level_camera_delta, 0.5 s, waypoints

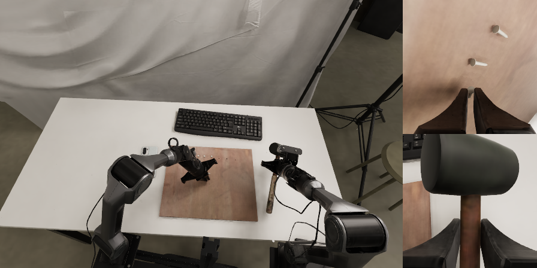R 321 837 418, 3 77 63, 97 12 -20, 19. L 31 910 389, 46 89 -3, 83 -42 36, 6. Camera 946, 1 83 56, 100 -1 0

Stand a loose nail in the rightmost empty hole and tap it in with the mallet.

R459485506513496550481 L513470510551558512494
